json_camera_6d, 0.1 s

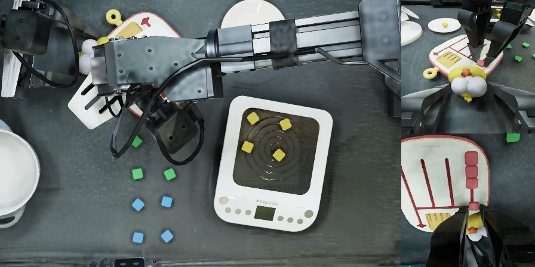R -112 -79 840, -15 -1 99, -73 67 -10, 12. L -159 -108 853, 81 15 57, -14 99 -6, 54. Camera 884, 11 0 -99
{"right": {"position": [-0.112, -0.079, 0.840], "rotation": [0.665, 0.739, 0.110, -0.732, 0.674, -0.098], "gripper": 0.012}, "left": {"position": [-0.159, -0.108, 0.853], "rotation": [0.573, 0.031, -0.819, -0.138, 0.989, -0.059], "gripper": 0.054}}

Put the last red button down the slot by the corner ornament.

{"right": {"position": [-0.107, -0.070, 0.840], "rotation": [0.676, 0.729, 0.108, -0.721, 0.685, -0.105], "gripper": 0.000}, "left": {"position": [-0.159, -0.107, 0.852], "rotation": [0.573, 0.031, -0.819, -0.137, 0.989, -0.059], "gripper": 0.014}}
